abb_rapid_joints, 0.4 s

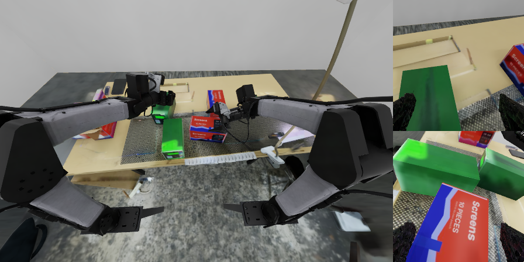R joints 10 108 73 -29 -60 -78, 372 -92 134, 6 89 -46, 96 6 26, 94. L joints -18 109 76 5 4 -3, 525 123 172, 81 -35 -47, -35 -93 8, 93. Camera 47 -14 566, 53 -3 -85, -4 -100 1
T_ROB_R: MoveAbsJ [10.3,108.2,72.8,-29.4,-60.0,-78.0], vmax, fine, tool0;
T_ROB_R: g_MoveTo 93.9;
T_ROB_L: MoveAbsJ [-18.3,108.5,75.8,4.8,4.0,-2.9], vmax, fine, tool0;
T_ROB_L: g_MoveTo 93.5;

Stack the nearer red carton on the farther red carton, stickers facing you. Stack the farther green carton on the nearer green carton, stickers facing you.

T_ROB_R: MoveAbsJ [10.8,108.9,72.7,-31.8,-62.8,-78.3], vmax, fine, tool0;
T_ROB_R: g_MoveTo 94.0;
T_ROB_L: MoveAbsJ [-17.5,114.4,77.5,3.9,-6.0,-13.2], vmax, fine, tool0;
T_ROB_L: g_MoveTo 94.0;
